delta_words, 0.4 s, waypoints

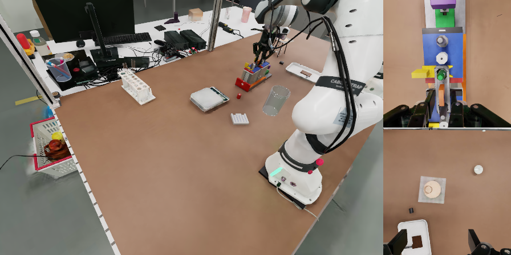R 876 189 1492, -6 99 10, 77 -2 64, 88. L 451 515 1027, -1 100 1, 69 1 -72, 28. Camera 672, 6 75 66, 100 -8 0

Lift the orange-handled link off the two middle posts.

L right 2 up 1 away 6 tipaway 0 open 1
